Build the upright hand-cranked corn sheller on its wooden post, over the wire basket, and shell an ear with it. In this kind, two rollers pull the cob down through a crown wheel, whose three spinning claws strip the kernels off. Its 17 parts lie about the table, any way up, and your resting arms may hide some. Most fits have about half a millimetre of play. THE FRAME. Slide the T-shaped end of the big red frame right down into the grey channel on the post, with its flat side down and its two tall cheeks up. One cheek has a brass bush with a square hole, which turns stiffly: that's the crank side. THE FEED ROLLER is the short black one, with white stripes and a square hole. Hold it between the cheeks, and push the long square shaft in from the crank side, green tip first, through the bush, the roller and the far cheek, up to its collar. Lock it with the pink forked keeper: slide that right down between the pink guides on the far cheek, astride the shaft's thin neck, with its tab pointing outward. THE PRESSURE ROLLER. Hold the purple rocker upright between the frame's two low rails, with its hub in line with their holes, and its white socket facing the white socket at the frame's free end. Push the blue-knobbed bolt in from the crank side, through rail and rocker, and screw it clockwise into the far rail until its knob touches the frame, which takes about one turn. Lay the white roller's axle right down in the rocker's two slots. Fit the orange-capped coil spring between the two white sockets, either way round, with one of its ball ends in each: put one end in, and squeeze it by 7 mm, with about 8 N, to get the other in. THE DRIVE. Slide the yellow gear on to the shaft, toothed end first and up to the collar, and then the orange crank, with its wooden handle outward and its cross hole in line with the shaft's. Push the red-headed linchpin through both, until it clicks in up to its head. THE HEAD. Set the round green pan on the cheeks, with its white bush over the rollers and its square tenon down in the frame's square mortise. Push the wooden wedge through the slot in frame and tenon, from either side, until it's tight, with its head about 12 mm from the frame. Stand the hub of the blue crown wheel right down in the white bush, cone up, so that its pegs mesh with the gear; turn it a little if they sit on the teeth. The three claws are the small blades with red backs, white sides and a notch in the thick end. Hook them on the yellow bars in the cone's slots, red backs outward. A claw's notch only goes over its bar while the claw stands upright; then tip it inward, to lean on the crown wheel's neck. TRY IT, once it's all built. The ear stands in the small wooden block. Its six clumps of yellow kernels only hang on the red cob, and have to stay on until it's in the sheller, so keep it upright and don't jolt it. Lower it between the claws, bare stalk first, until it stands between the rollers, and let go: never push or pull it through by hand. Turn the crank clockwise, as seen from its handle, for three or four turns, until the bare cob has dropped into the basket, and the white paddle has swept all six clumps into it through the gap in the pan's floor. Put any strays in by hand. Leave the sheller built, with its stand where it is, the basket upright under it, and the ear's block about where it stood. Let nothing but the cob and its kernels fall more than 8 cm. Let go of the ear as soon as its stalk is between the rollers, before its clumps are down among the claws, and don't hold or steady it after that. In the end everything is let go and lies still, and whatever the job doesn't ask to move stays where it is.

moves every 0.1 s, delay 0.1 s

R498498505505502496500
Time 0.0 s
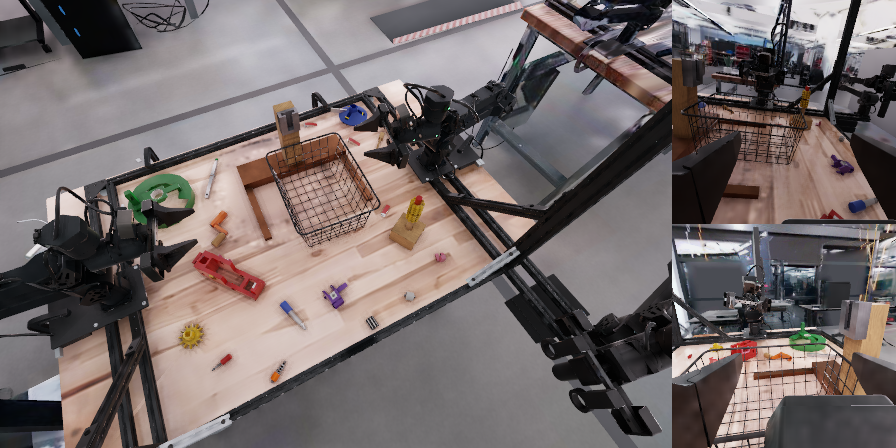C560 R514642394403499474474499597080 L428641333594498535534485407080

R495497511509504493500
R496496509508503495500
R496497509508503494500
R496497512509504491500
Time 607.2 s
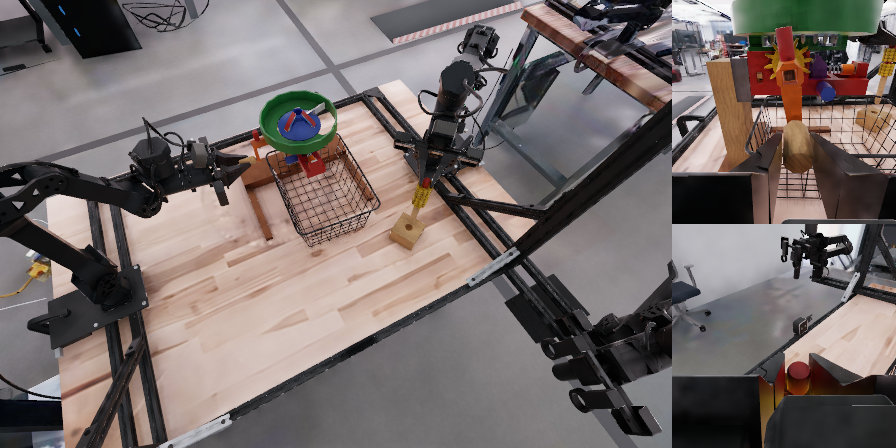C560 R547632352471538412405501532016 L448647381590509542542501409019

R500489500
R500487500
R500484500
R500484500
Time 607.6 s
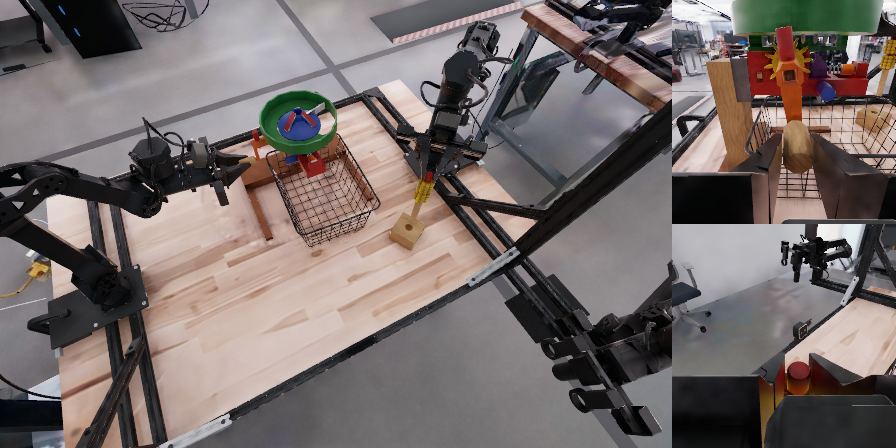C560 R547626352471538412405501532016 L448647381590509542542501409019

R500485501
R500485501
R499489500
R500494500
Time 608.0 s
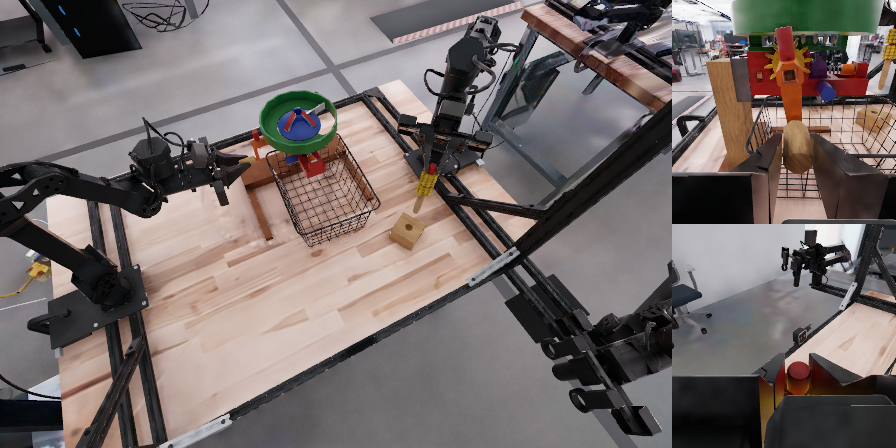C560 R547621352471538412405501532016 L448647381590509542542501409019

hold
hold
hold
hold
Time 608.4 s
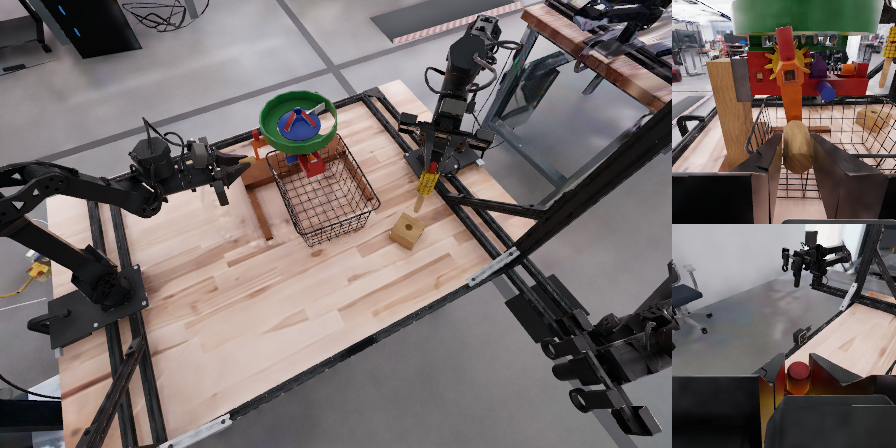C560 R547620352471538412405501532016 L448647381590509542542501409019

R498497500
R493492501500503500490
R485485502500506500490
R480477502499509500490
R472471504500512500490
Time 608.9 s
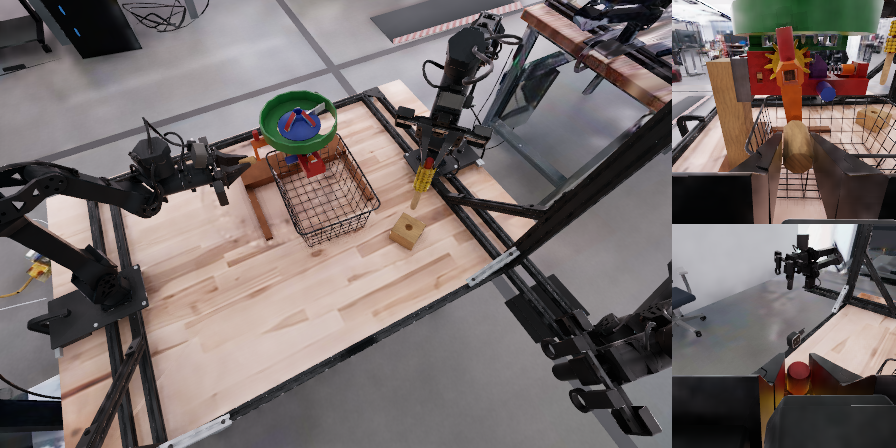C560 R544615352466538414407501537016 L448647381590509542542501409019

R467466506500513501490
R461463509500516501490
R457461512500518501490
R454458515500519501490
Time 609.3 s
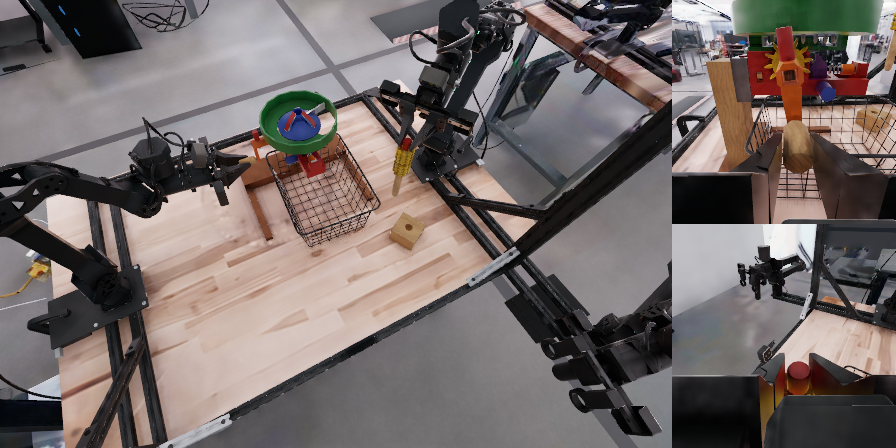C560 R529603354450539423416501555016 L448647381590509542542501409019

R452459519500520500490
R451459522500520501490
R451461526499520501490
R452464530500520501490
